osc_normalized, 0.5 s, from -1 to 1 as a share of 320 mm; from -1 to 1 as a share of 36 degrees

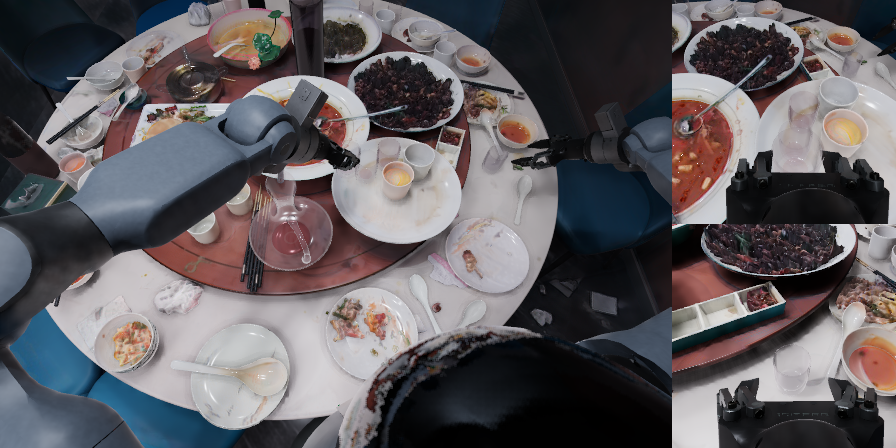R 470 -680 111, 66 21 -72, 31 -95 0, 75. L 550 -197 269, 24 -61 -75, -93 -38 1, 54. Camera 91 48 886, 45 -21 -87, -43 -90 0

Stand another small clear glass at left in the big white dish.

[0.000, 0.000, 0.000, 0.000, 0.000, 0.000, -0.46, -0.039, -0.049, -0.003, 0.002, 0.010, 0.101, 0.27]
